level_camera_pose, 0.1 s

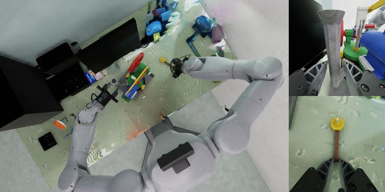R 192 1141 232, -29 94 20, 57 1 82, 9. L -151 1029 119, 58 25 77, 80 1 -60, 34. Camera 1154, 0 100 4, 100 0 0
R548785308471594520557501582009 L462757280558525577580501440034

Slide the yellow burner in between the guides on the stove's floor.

R548785308471594520557500582000 L457755273558525578580501440035
